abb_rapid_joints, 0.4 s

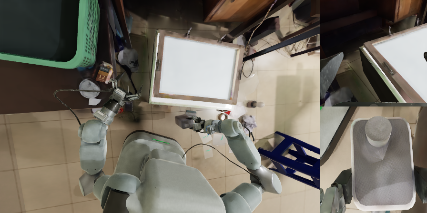R joints -18 28 -34 116 7 -18 -75, 271 -120 323, -23 41 -88, 89 46 -2, 63. L joints 97 -63 -72 -135 -38 36 26, 422 324 543, 93 -26 -25, -27 -96 -1, 101. Camera 344 249 1089, -3 -17 -99, 32 -94 15
T_ROB_R: MoveAbsJ [-18.2,28.3,-34.0,116.1,7.1,-18.2,-75.0], vmax, fine, tool0;
T_ROB_R: g_MoveTo 63.3;
T_ROB_L: MoveAbsJ [97.1,-63.4,-71.9,-135.5,-37.6,36.2,26.4], vmax, fine, tool0;
T_ROB_L: g_MoveTo 101.4;

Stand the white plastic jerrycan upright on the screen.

T_ROB_R: MoveAbsJ [-9.9,21.5,-24.0,121.4,18.2,-32.4,-79.7], vmax, fine, tool0;
T_ROB_R: g_MoveTo 22.7;
